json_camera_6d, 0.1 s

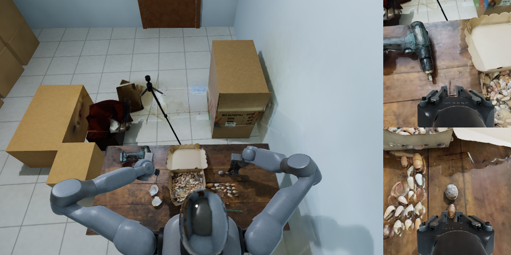R 251 310 1453, -29 53 79, 2 -83 56, 17. L -231 289 1353, 2 29 96, 100 8 -5, 20. Camera 1393, 1 -56 -83
{"right": {"position": [0.251, 0.310, 1.453], "rotation": [-0.956, -0.178, -0.234, 0.017, -0.828, 0.561], "gripper": 0.017}, "left": {"position": [-0.231, 0.289, 1.353], "rotation": [0.094, -0.953, 0.287, 0.995, 0.084, -0.047], "gripper": 0.020}}

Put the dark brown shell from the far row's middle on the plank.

{"right": {"position": [0.252, 0.305, 1.443], "rotation": [-0.956, -0.183, -0.229, 0.024, -0.827, 0.562], "gripper": 0.034}, "left": {"position": [-0.231, 0.289, 1.353], "rotation": [0.095, -0.953, 0.286, 0.995, 0.085, -0.047], "gripper": 0.020}}
